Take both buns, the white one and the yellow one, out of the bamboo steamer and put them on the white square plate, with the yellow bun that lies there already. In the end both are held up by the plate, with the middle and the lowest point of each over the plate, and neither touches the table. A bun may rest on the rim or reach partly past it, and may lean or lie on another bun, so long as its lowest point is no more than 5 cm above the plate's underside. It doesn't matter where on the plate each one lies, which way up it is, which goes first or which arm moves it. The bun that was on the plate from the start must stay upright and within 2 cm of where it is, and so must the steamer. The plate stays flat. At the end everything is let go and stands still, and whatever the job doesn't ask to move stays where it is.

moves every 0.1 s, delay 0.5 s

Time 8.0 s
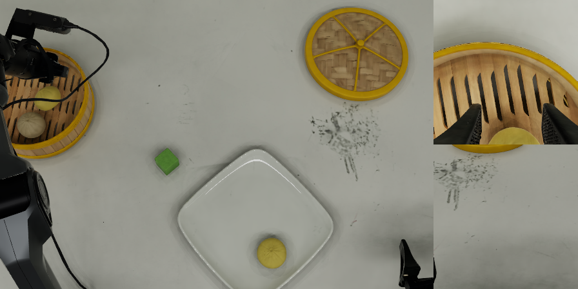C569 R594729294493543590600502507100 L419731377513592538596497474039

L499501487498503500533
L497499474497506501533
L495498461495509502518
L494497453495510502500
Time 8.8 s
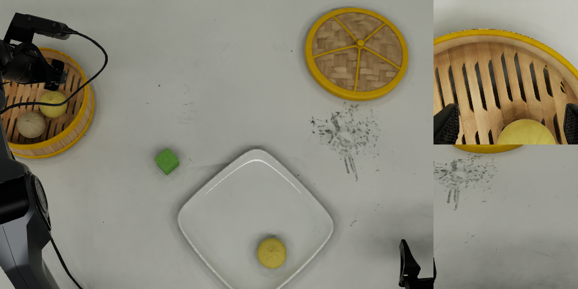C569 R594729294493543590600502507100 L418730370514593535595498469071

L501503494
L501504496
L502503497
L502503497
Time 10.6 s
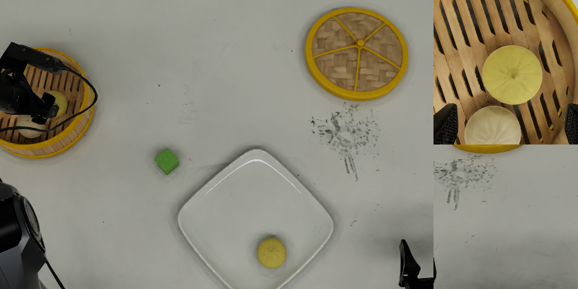C569 R594729294493543590600502507100 L418734358516594529592497460071

L503514506
L503510504
L503507503
L502506503
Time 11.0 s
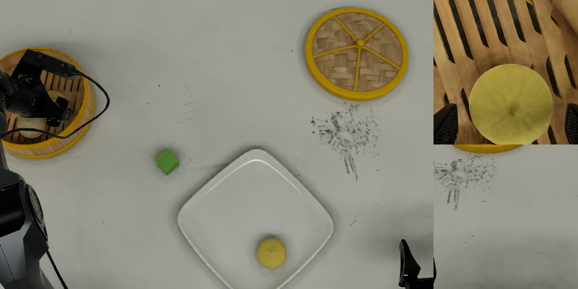C569 R594729294493543590600502507100 L419744362516594529592497461071

L502506502
L502506502
L502505502
L502504501
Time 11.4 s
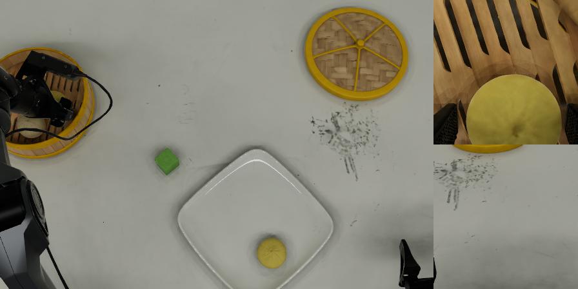C569 R594729294493543590600502507100 L420746362516594529592497461071

L502504500
L501504499
L501503499
L501503499
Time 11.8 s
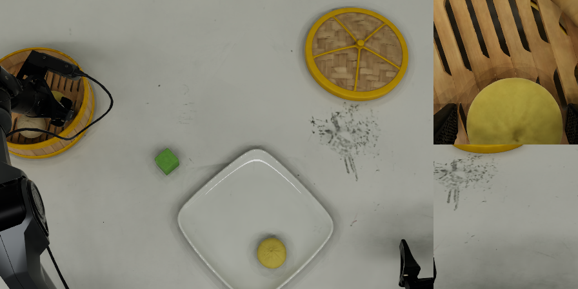C569 R594729294493543590600502507100 L420747363515594530592498461071

L501503499
L501503499
L501503499
L501503499
L501502499
L501502499
L501502499
L501502499
L501502499
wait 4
L501501500499500500468
L501502499499500500468
L501501498499501500482
L501501497499501500494
L501501497499501500494
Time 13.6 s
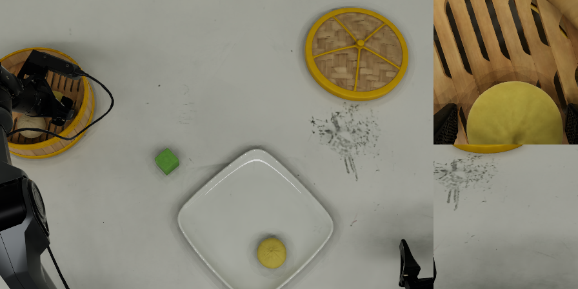C569 R594729294493543590600502507100 L420747363515594531592498460071

L501501497499500500494
L501495497499500499504
L501489497
L501478497
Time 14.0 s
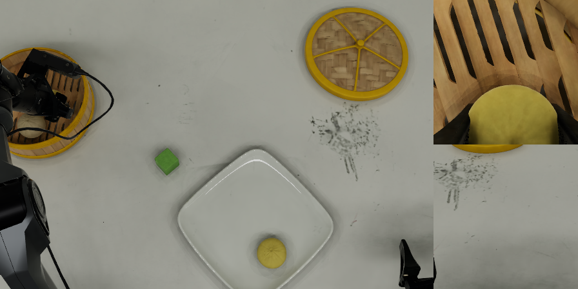C569 R594729294493543590600502507100 L420747364514594532592499461045

L501468498
L508453497
L512439499504499503500
L506444504507498504500
L499455507508498504500
L493468509508498503500
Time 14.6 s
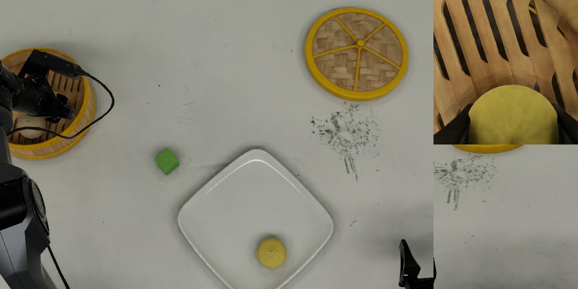C569 R594729294493543590600502507100 L422746362518595526591494459045

L490473509508498503500
L489473510509498503500
L489473510509498503500
L492477509508498503500
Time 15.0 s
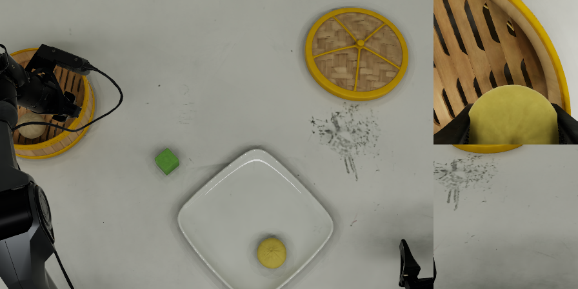C569 R594729294493543590600502507100 L428738359519596522591492459045

L493485505505499502500
L495493503503499501500
L497498502
L498500502
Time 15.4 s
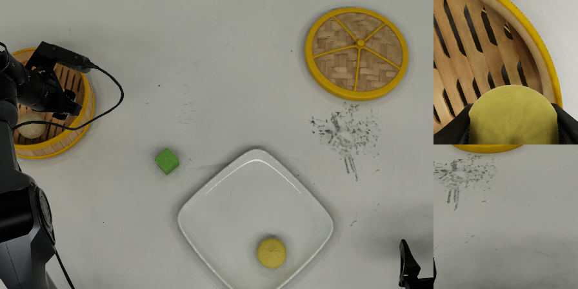C569 R594729294493543590600502507100 L427735360518595525591494459045

hold
hold
hold
hold
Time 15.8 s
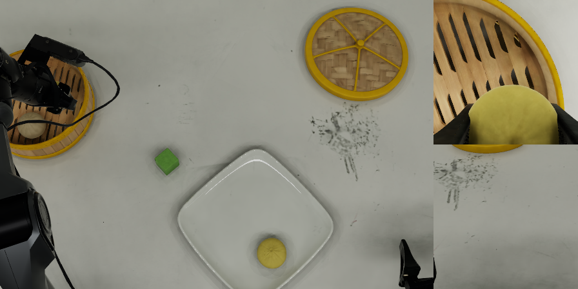C569 R594729294493543590600502507100 L426731361516595528591497459045

L516500493
L532500486
L553501477
L568502472
L574502469
L573502469
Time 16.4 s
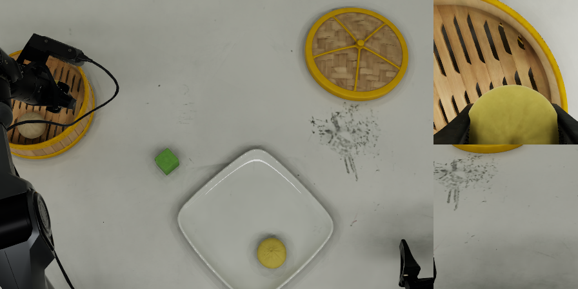C569 R594729294493543590600502507100 L427730361515594530592498460045

L572502469
L572503468
L572503468
L571503467
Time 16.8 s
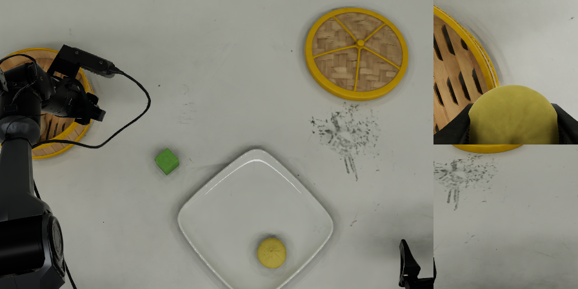C569 R594729294493543590600502507100 L445730353515594530591498459045

L570502467
L570502467
L570503467
L570503468
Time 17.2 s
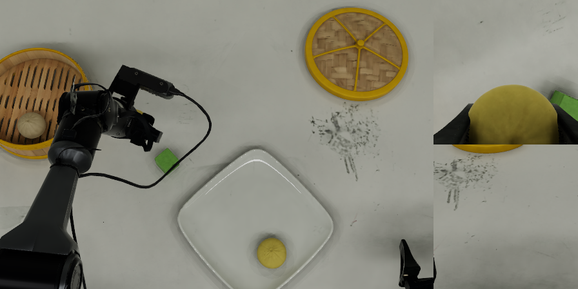C569 R594729294493543590600502507100 L470729343515594530591498459045

L569510470
L568518470
L557535473498498502500
L547546478499498502500
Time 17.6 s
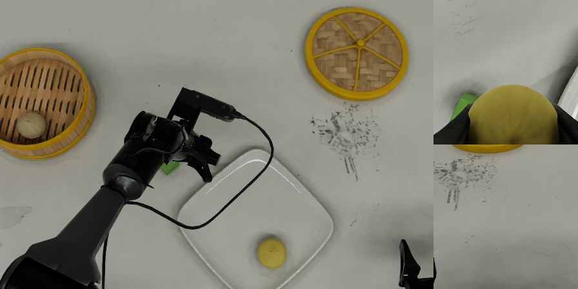C569 R594729294493543590600502507100 L494729333515594530591499459045

L532547486
L521543491
L510536494
L504530495
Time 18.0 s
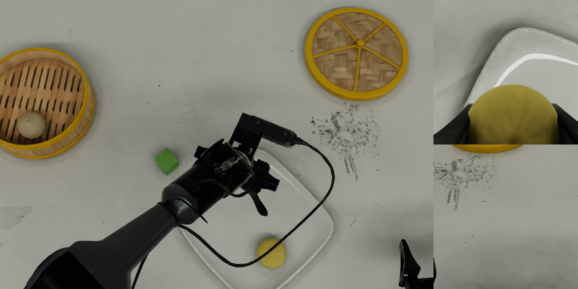C569 R594729294493543590600502507100 L519735322514594530591499460045

L501524495
L501520495
L500515495
L499511495
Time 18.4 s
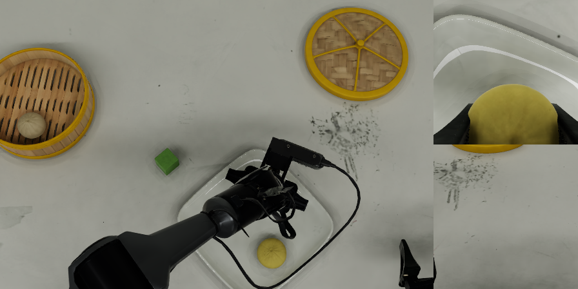C569 R594729294493543590600502507100 L526746320514594531592499461045

L498509495499501502500
L498509495498501502500
L498509495498501503500
L498508495499501503500
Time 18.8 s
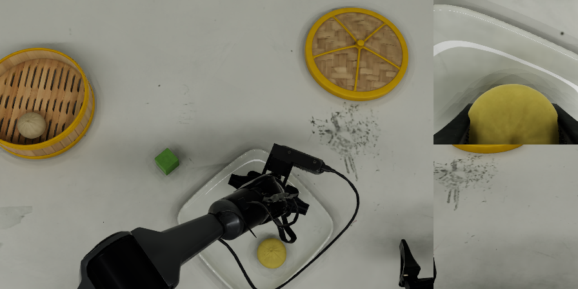C569 R594729294493543590600502507100 L527750320514594531592499461045

L498507496
L498504497
L498503498
L498503498
L498503498
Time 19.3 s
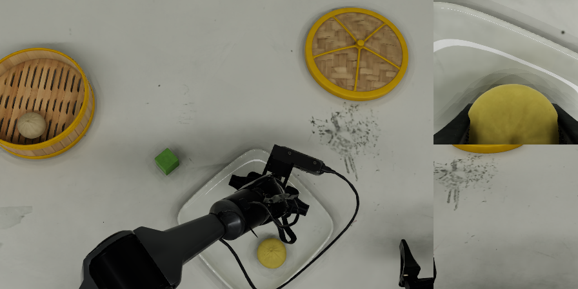C569 R594729294493543590600502507100 L527751320514594531592499461045

L498503498
L498502498
L498502498
L498502499
L499502499
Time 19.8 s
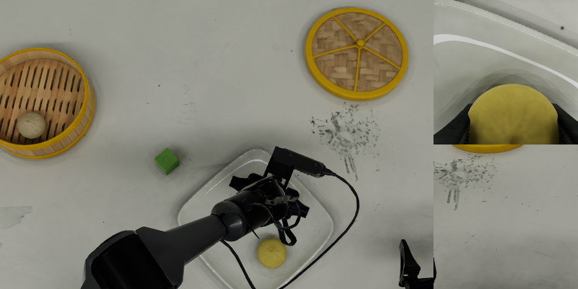C569 R594729294493543590600502507100 L527751320513594531592500460045

L499502499
L499502499
L499502499
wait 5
L499501499499500500527
L499501499499500500527
L500501499499500500516
hold
hold
hold
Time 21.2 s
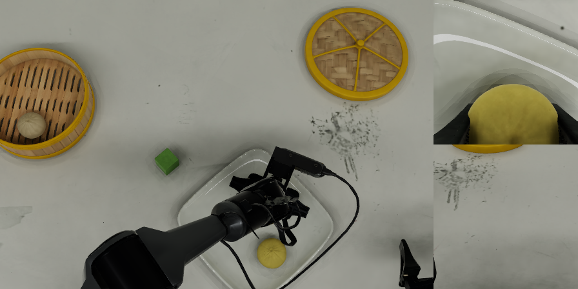C569 R594729294493543590600502507100 L527751319513594531592500460055

hold
L500488499
L499475498
L493456498500499500500
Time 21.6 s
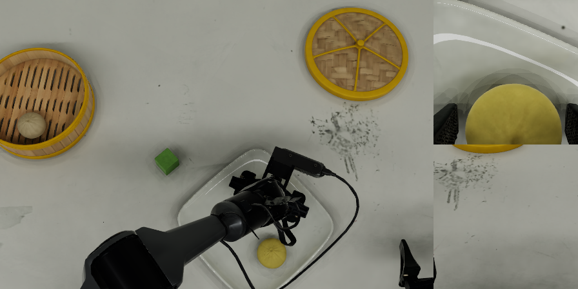C569 R594729294493543590600502507100 L527751319513594531592500461070

L490436500501496499500
L478427509503494497500
L465429515503492497500
L448447521503491497500
L439462525503490497500
L434475526503491497500
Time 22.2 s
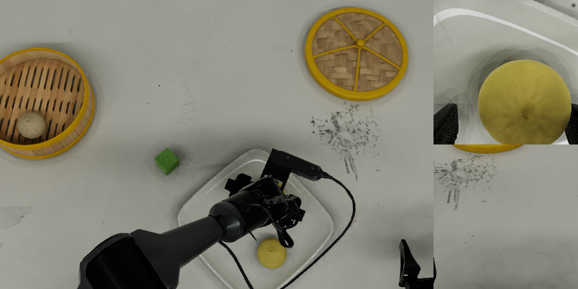C569 R594729294493543590600502507100 L522746316507596527592504461071

L432483525503491499500
L432485525503491499500
L432485526504492499500
L432485527505492498500
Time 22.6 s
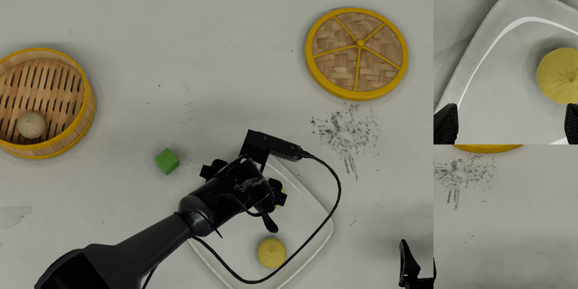C569 R594729294493543590600502507100 L507731320505596527595504469071

L432485528505492499500
L432485529506492499500
L432485529506492500500
L431485529506492500500
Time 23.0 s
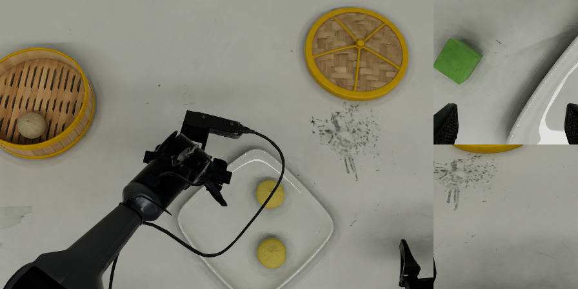C569 R594729294493543590600502507100 L483730326499597524598506479071

L430485531506492500500
L429484532506492501500
L428484531506492502500
L430485529505492502500
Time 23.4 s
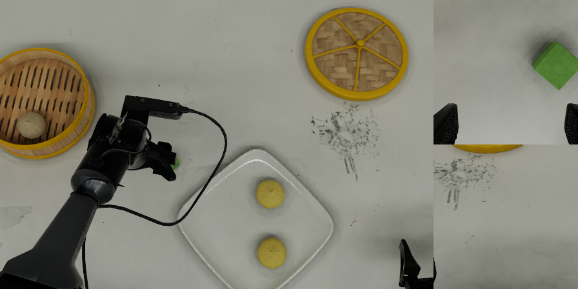C569 R594729294493543590600502507100 L457730332496598521599506490071

L431485527505492503500
L442485524505493503500
L452485520505494503500
L470484515505496502500
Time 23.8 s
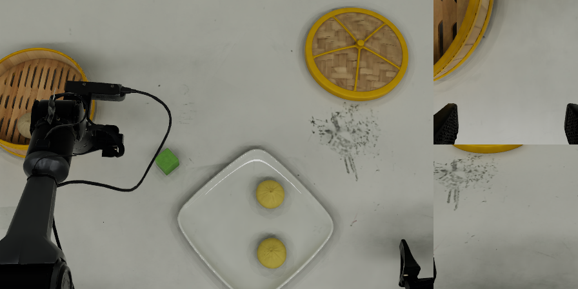C569 R594729294493543590600502507100 L437731339494598521600507498071

L483483511505498502500
L491483509505499501500
L494483508506499501500
L494483508506498502500
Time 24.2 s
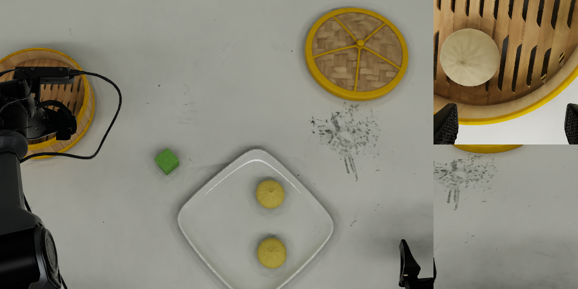C569 R594729294493543590600502507100 L418732345491598519600508505071

L493483508506498502500
L494485507505499502500
L495488505504499501500
L497492503503499501500
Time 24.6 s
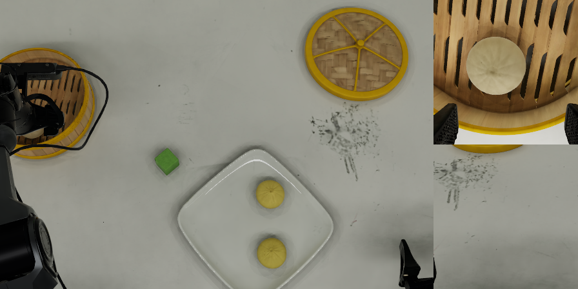C569 R594729294493543590600502507100 L415732345491598519600508505071

L499496501
L500498501
hold
hold
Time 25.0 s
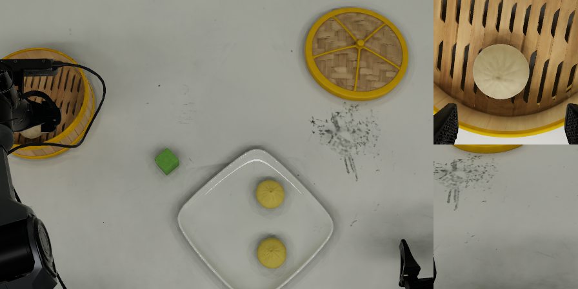C569 R594729294493543590600502507100 L414729347490597522599509507071

hold
hold
hold
hold
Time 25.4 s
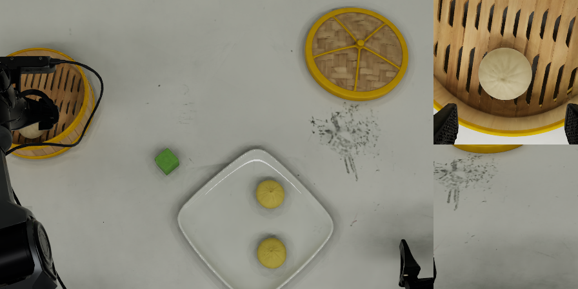C569 R594729294493543590600502507100 L413728348490597523599509507071

L497515504
L494529508
L493540509
L493546507
L494541505
L496534503
L497527502
L497523500
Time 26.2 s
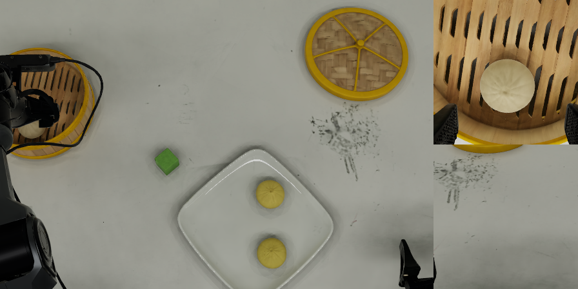C569 R594729294493543590600502507100 L412732350489596526599509508071

L498517498
L499512497
L499509496
L500509496
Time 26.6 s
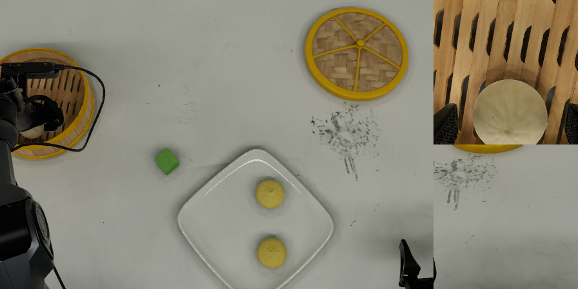C569 R594729294493543590600502507100 L411743353489596525599509508071

L500508496
L500508496
L500507496
L500505497
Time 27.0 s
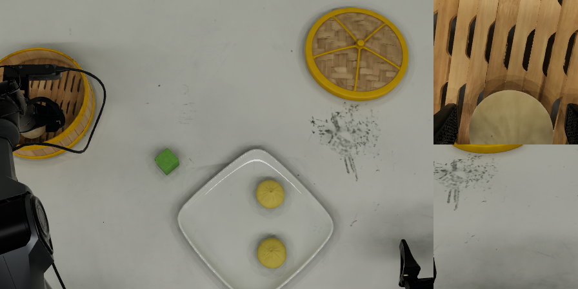C569 R594729294493543590600502507100 L410745353489596525599509508071

L499503498
L499503498
L500503498
L500502498
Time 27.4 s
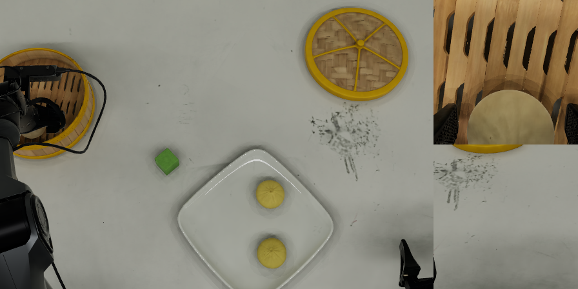C569 R594729294493543590600502507100 L411746353489596524599509508071

L500502498
L500502498
L500502498
L500502498
L500502498
L500502498
L500502498
L500502498
L500502499
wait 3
L500501497499500500494
L500501496499500500494
L500501496499500500467
L500501497499500500470
L500500498500501500484
L500500499500501500494
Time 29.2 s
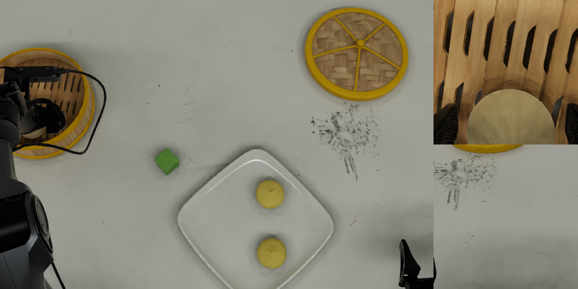C569 R594729294493543590600502507100 L411746353490596525599509508067

L500500499500500500494
L500500499500500500494
L500494499500500500504
L500488499
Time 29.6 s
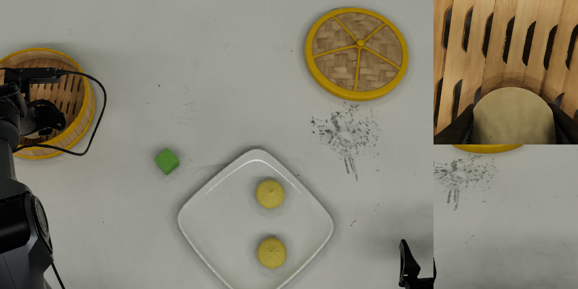C569 R594729294493543590600502507100 L411746352490596524599509508042

L500477499
L500467500
L510452500
L518437504505500501500
L515445509507500502500
L511460512507500502500
